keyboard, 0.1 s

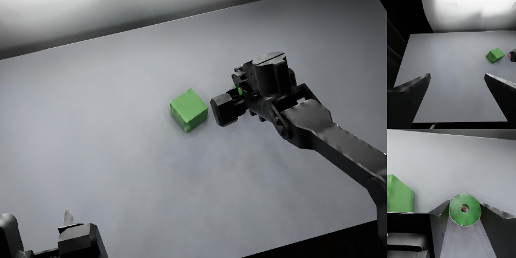R 107 707 382, -31 71 63, 90 1 43, 37. L -206 463 53, -18 66 73, 97 1 23, 86. Camera 744, 0 93 37, 100 0 0

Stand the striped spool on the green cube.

R> r6 x37
